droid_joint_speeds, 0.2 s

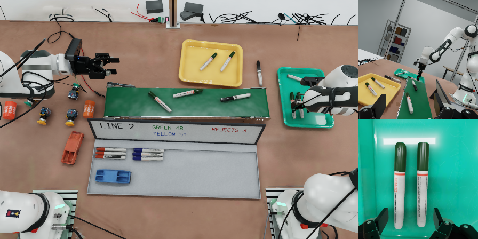R joints -32 13 16 -145 -9 156 -6, 439 -633 34, -2 1 -100, -2 -100 -1, 73. L joints -5 26 3 -119 -92 90 125, 547 228 257, -1 -100 0, -94 1 35, 76. Camera 7 3 1092, 34 -3 -94, -1 -100 3

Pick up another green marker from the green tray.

[0.06, 0.24, -0.11, 0.03, -0.21, 0.19, 0.13, 0.16, 0.00, 0.00, 0.00, 0.00, 0.00, 0.00, 0.00, 0.14]
